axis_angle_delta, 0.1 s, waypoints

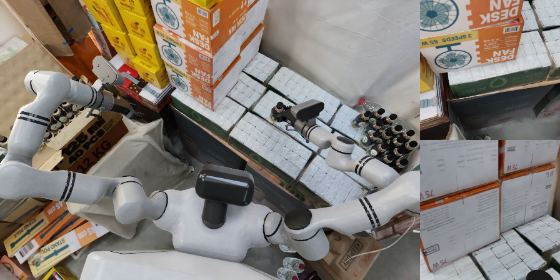R 453 -177 196, 68 45 -58, 55 -83 0, 41. L 289 322 309, 35 -29 -89, -61 -79 2, 44. Camera -85 -4 1073, 38 7 -92, 19 -98 0

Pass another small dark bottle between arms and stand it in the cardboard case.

right position: -0.4 1.9 1.4; rotation: 0.13 -0.22 0.97 5.0; gripper: 0.0
left position: 0.7 -1.9 0.4; rotation: -0.05 0.03 -1.00 4.5; gripper: 4.5
